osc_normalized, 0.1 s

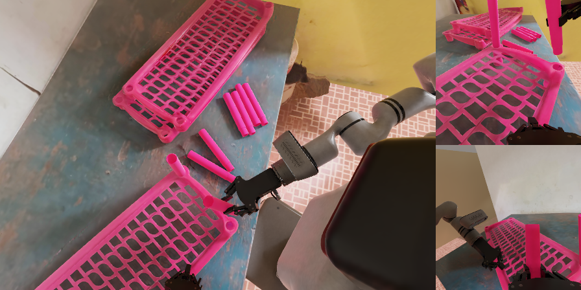R 220 39 175, 42 84 -34, 83 -51 -23, 22. L 214 221 54, 29 -66 -70, -92 -40 0, 0. Camera 207 91 743, 19 -27 -94, -82 -57 0

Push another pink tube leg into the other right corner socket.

[-0.039, 0.029, 0.005, 0.055, -0.074, 0.061, 1.00, 0.000, 0.000, 0.000, 0.000, 0.000, 0.000, 1.00]
